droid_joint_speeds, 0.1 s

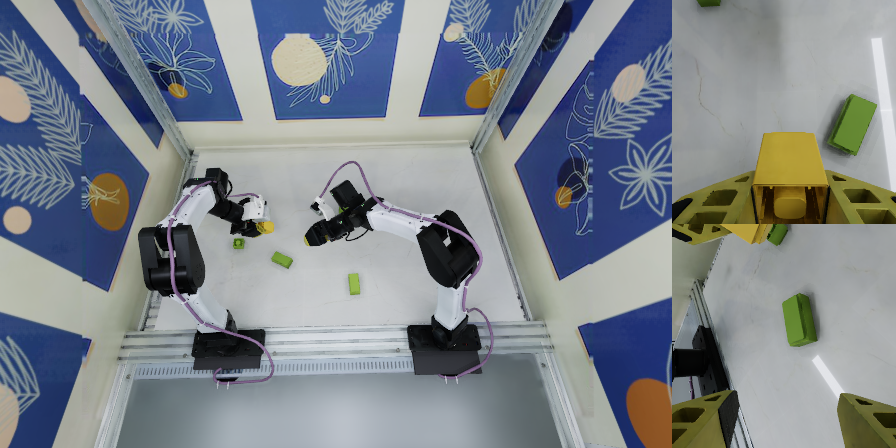R joints 40 108 73 -22 -42 15, 273 67 116, -12 77 -62, 55 -47 -69, 54. L joints 3 100 74 -61 37 95, 327 219 122, 5 -60 -80, -100 2 -8, 30. Camera -167 -5 965, 51 0 -86, -2 -100 -1

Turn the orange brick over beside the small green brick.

[0.24, 0.13, 0.25, -0.22, 0.42, -0.16, 0.42, 0.12, 0.00, 0.05, -0.04, -0.47, 0.14, 1.00]
